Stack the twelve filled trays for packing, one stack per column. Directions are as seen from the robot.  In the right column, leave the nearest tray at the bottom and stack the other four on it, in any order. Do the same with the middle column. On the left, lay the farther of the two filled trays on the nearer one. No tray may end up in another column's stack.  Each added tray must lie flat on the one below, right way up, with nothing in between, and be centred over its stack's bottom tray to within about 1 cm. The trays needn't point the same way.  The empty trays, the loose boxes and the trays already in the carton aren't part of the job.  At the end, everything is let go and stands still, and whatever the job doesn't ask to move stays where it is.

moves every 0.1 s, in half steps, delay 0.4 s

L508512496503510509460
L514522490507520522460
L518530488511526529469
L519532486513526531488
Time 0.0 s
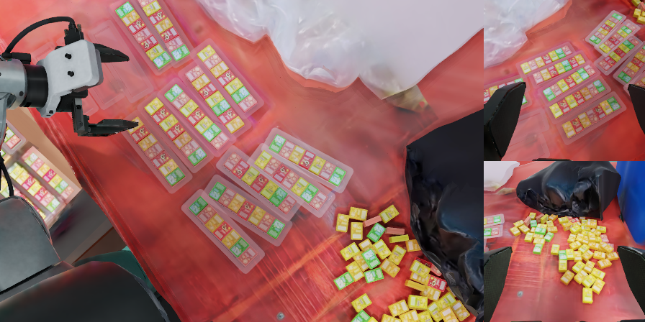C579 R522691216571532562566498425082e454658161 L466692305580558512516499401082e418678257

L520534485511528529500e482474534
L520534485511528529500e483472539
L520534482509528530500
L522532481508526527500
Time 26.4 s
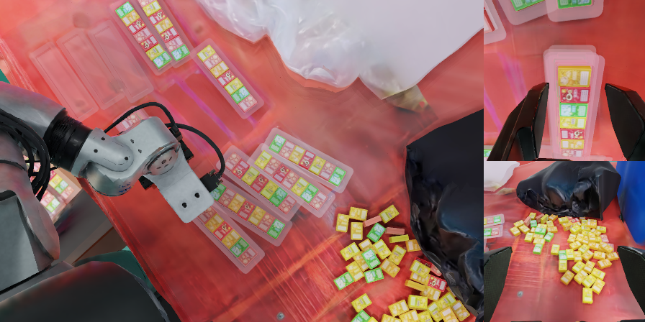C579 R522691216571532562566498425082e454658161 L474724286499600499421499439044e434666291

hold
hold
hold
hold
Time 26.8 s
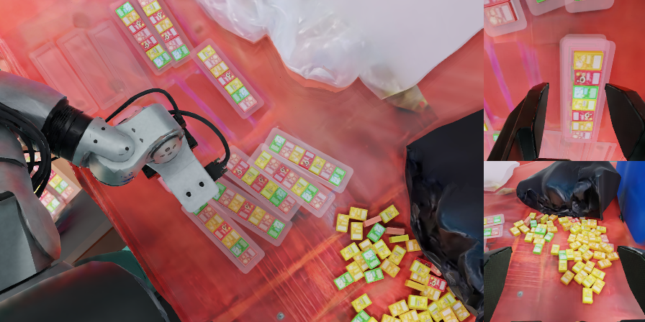C579 R522691216571532562566498425082e454658161 L476720288500600500421500439044e435664292

hold
hold
L515502525503500502500
L530506552506500502500
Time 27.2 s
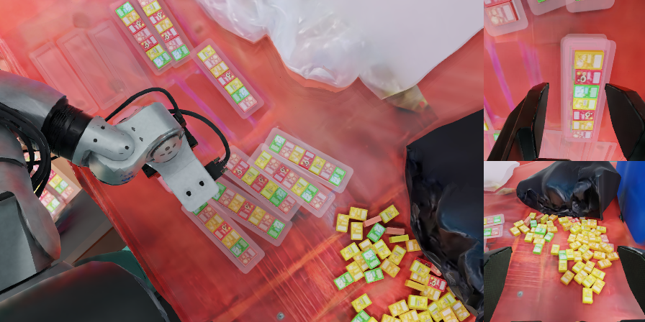C579 R522691216571532562566498425082e454658161 L476720288500600500421500439044e435663293

L534510564508498503500
L531516562506498506500
L534514564507498504500
L531514562507498504500
L530514563506498506500
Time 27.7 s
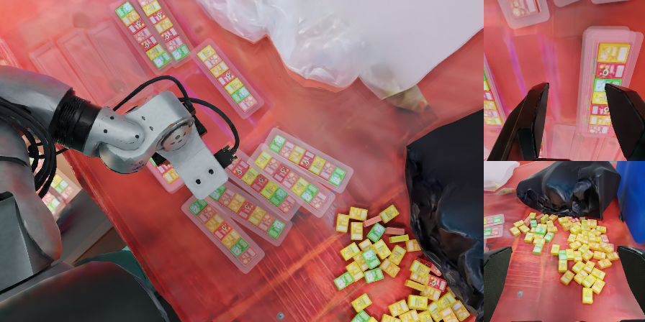C579 R522691216571532562566498425082e454658161 L480720294500600503421502439044e438663294

L535514567507498504500
L531514565507498504500
L524512557507498504500
L521508551507500504500
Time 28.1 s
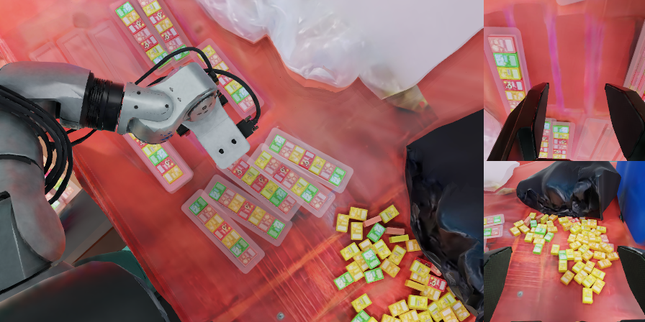C579 R522691216571532562566498425082e454658161 L486721305498600507422503438044e444663295

L520506542507500504500
L514506536506500502500
L511504529
L512502525504500501500
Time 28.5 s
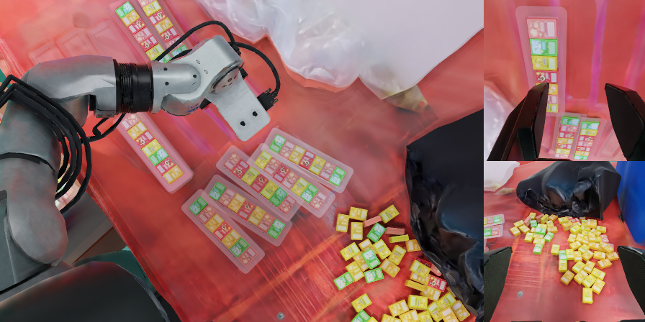C579 R522691216571532562566498425082e454658161 L492723315496599510422503437044e452664295

L512500518
L507504512
L506506506
L507508504
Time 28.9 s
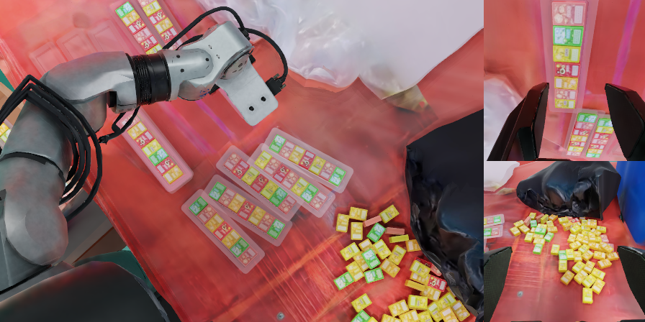C579 R522691216571532562566498425082e454658161 L494724321495599512422503437044e457664295

L507508504
L507508504
L507506504
L507502504
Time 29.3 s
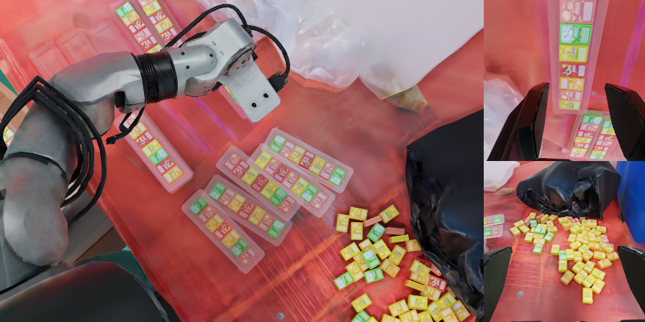C579 R522691216571532562566498425082e454658161 L494726322494599512423503437044e459664294

L507498504
L508496503
L508496503
L508496503
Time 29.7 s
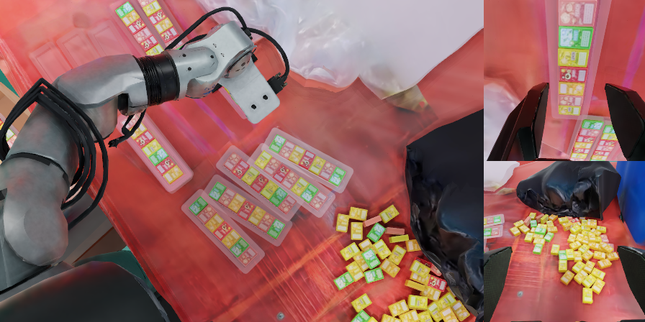C579 R522691216571532562566498425082e454658161 L494728322494599512423503437044e459665294

L505498503
L503498502
hold
hold
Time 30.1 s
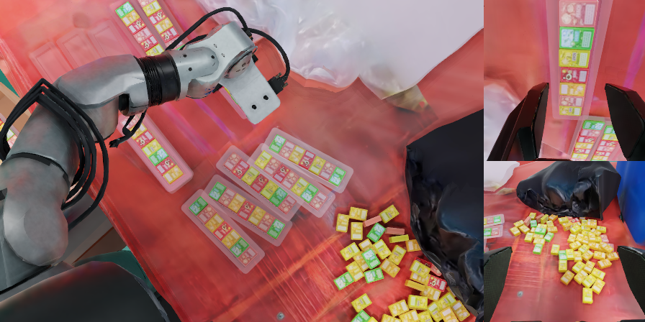C579 R522691216571532562566498425082e454658161 L494727322494599512422503437044e459665293

hold
hold
L500514500
L503526499500498500500
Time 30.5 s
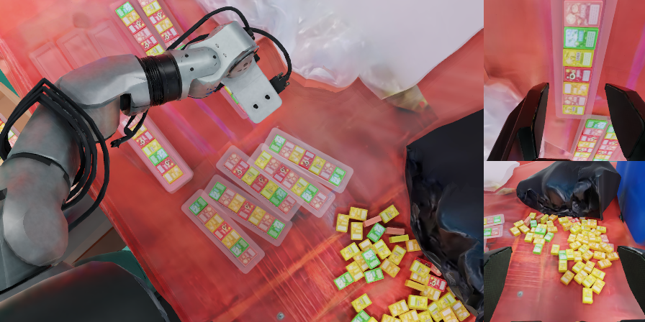C579 R522691216571532562566498425082e454658161 L495727323495599513422504437044e460665293

L501530503
L497526505
L494518506
L496514502
L499506502502500501460
L499502502502500501460
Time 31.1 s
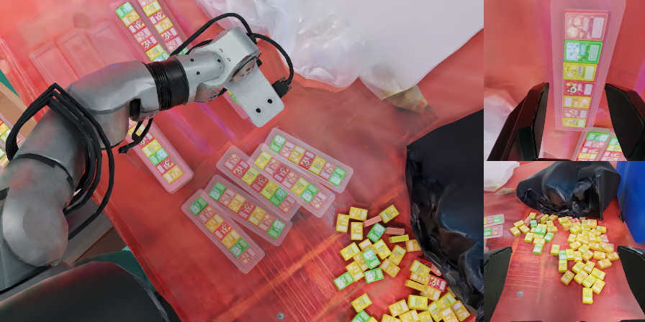C579 R522691216571532562566498425082e454658161 L496731322495599513423504437044e462666292

L499500502502500501470
L499500502500500500472
L499500502500500500472
L500500500500500500472
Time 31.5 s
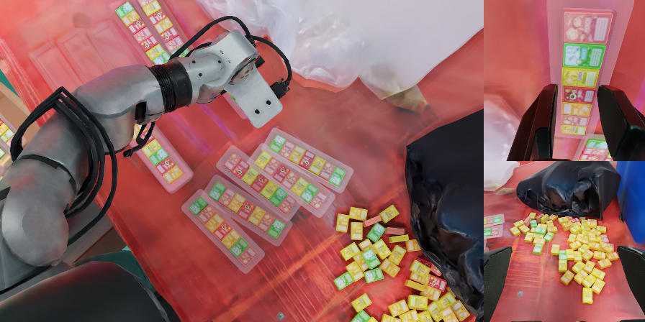C579 R522691216571532562566498425082e454658161 L495733322495599513423504437029e464667291

L500488500
L500474500
L480440479
L460412459
L479428459
L508464467496502492490
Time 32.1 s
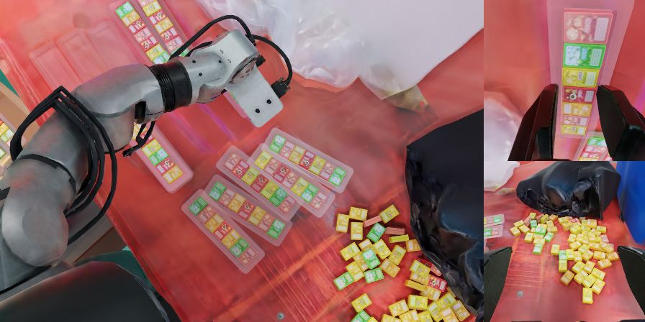C579 R522691216571532562566498425082e454658161 L496732323495599514422505437029e462666292

L509490487
L501496498
L499496502
L499498502
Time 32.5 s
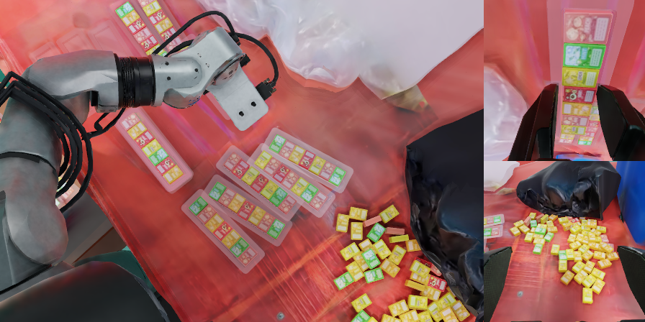C579 R522691216571532562566498425082e454658161 L490721318493599515422504437029e452663296

L497498501
hold
hold
hold
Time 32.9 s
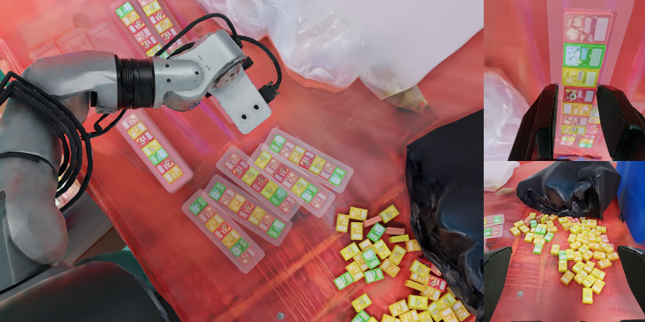C579 R522691216571532562566498425082e454658161 L491720317495599514422505437029e452662296

hold
L479500478
L460498456
L459494450
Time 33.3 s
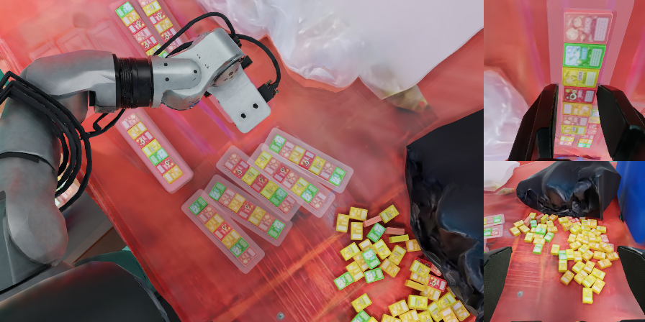C579 R522691216571532562566498425082e454658161 L491720318495599513423505437029e451662296

L465492445
L460492444
L458492445
L459494446
L456500444
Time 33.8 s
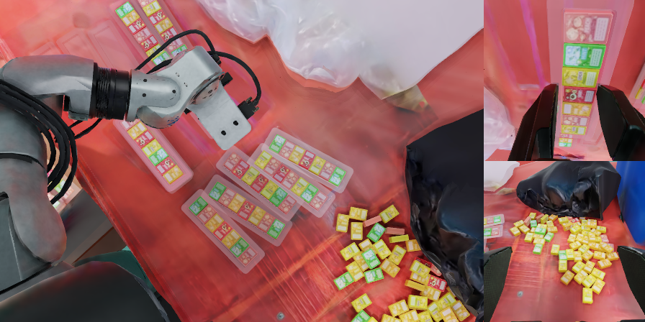C579 R522691216571532562566498425082e454658161 L483721310493599512423502436029e444662295

L466500458
L472502467
L472506469
L480516477
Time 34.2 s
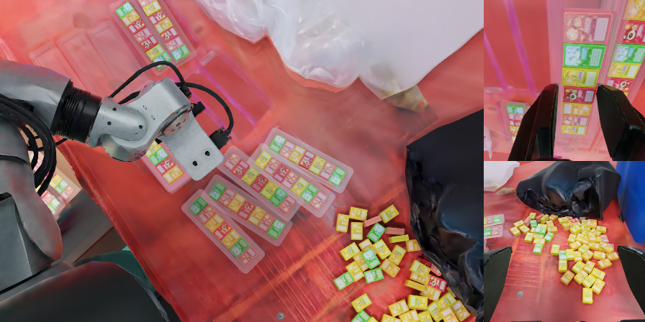C579 R522691216571532562566498425082e454658161 L474720300493599511423502436029e437661294

L491520489
L498522496
L495520497
L496514495501502503514
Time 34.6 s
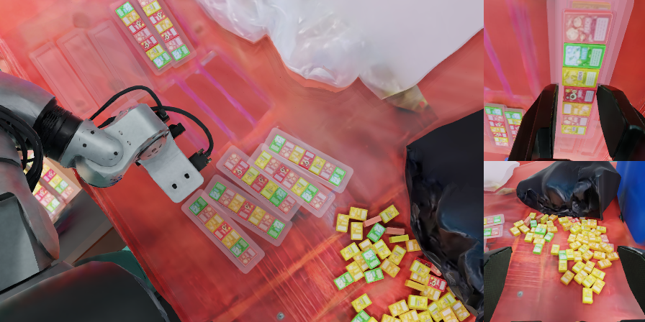C579 R522691216571532562566498425082e454658161 L469721294495599512423504436029e432662292

L494510494501502503511
L496506495499502502508
L496506495
L496504495
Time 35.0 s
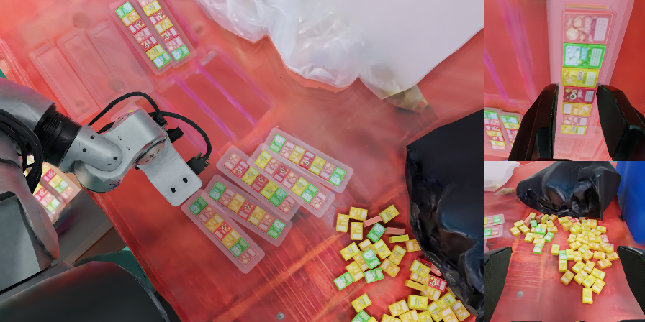C579 R522691216571532562566498425082e454658161 L468723294495599513423505436029e432663291

L494504494
L496492495
L499478497
L505464511
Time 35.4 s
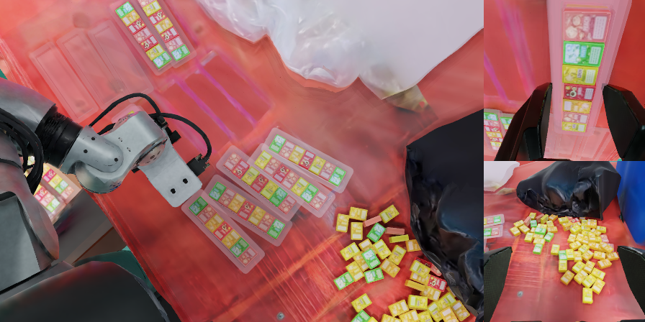C579 R522691216571532562566498425082e454658161 L468724294495599514423505436039e432663291

L510456524
L508470517
L506486506
L503496499
